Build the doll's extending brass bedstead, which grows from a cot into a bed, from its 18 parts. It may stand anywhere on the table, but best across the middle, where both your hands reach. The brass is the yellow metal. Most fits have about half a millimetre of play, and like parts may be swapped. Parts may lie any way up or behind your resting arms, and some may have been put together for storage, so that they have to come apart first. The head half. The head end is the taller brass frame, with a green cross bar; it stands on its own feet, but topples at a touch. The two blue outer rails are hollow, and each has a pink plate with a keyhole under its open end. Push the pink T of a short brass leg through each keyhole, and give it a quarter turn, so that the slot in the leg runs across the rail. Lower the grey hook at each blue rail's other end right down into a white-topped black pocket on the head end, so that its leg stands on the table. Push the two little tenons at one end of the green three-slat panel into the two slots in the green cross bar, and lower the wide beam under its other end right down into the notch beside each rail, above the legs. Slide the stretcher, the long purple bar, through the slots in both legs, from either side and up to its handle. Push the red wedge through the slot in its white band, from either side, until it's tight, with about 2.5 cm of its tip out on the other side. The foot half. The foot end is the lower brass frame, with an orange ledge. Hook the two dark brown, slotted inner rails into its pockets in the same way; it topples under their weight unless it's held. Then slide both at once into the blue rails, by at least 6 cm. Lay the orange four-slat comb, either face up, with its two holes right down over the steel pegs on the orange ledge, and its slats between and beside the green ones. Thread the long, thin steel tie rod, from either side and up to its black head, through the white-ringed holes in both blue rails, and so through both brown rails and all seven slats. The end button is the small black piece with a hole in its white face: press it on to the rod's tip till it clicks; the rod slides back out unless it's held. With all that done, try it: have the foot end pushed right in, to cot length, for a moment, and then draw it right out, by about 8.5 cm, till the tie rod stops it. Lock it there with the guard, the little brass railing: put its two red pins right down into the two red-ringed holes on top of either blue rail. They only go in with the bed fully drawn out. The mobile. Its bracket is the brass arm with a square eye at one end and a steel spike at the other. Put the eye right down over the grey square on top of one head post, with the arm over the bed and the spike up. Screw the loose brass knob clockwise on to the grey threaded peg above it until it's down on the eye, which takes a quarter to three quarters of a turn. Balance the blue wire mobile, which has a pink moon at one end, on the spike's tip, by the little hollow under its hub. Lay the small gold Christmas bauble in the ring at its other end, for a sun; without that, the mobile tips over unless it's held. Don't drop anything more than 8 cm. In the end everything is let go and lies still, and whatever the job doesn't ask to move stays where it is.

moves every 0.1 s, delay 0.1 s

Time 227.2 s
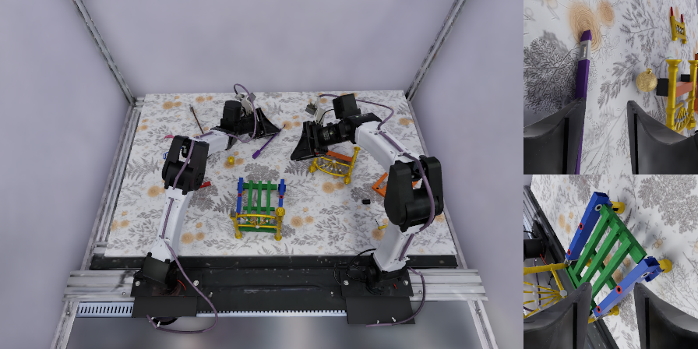C560 R517698380415552512551574544035 L504728432588526540539412472035

L479496479473522464500
L472506475473522471500
L465520474474521478500
L471527478479516487500
